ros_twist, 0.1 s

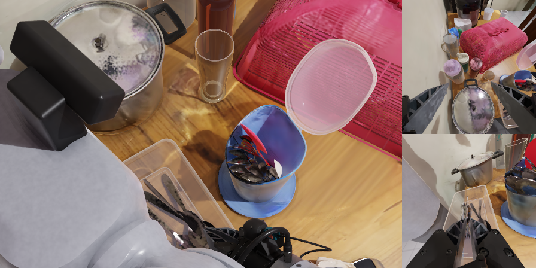R 151 -92 135, -1 85 -52, 92 -19 -34, 4. L 353 293 419, 54 -17 -82, -27 -96 2, 83. Camera -38 -258 971, 33 32 -89, 70 -72 0

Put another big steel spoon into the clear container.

right_twist: {linear: {x: -0.019, y: -0.008, z: -0.053}, angular: {x: -0.09, y: -0.16, z: 0.07}}
right_gripper: {position: 0.000}
left_twist: {linear: {x: 0.000, y: 0.000, z: 0.000}, angular: {x: 0.00, y: 0.00, z: 0.00}}
left_gripper: {position: 0.083}
